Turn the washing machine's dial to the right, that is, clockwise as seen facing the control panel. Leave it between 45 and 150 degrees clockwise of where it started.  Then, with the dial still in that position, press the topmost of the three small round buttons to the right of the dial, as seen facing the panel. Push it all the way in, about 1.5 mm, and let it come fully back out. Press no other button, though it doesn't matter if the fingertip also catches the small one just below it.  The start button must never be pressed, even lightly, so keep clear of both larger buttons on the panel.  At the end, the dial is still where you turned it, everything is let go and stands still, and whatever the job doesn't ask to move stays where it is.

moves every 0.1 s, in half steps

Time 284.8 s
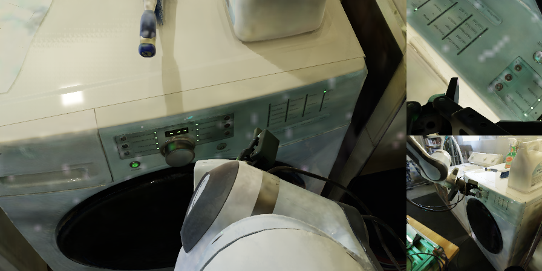C562 R515689349517553583436570468087e514566229

hold
hold
hold
hold
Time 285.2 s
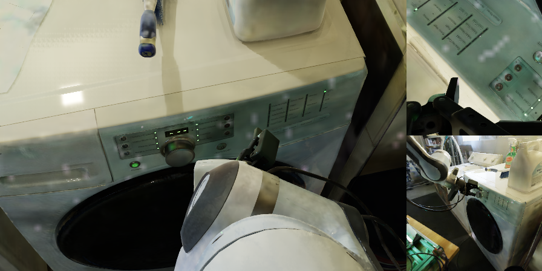C562 R515689349517553583436570468087e514566229

hold
hold
hold
hold
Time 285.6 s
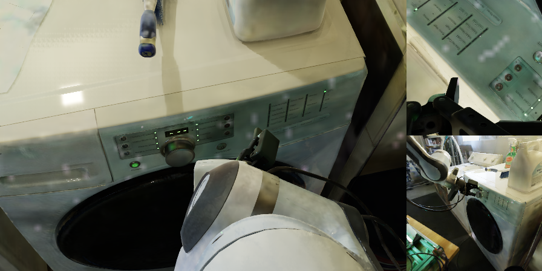C562 R515689349517553583436570468087e514566229

done
